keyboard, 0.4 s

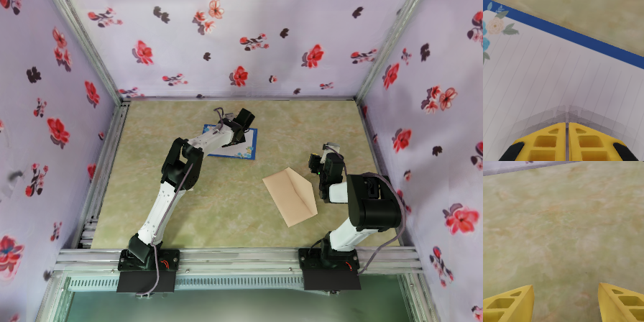R 321 894 556, 9 46 88, 99 5 -13, 44. L -48 937 679, -18 83 53, 96 2 29, 0. Camera 960, 0 86 51, 100 0 0

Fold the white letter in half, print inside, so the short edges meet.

R> x1 L> f9
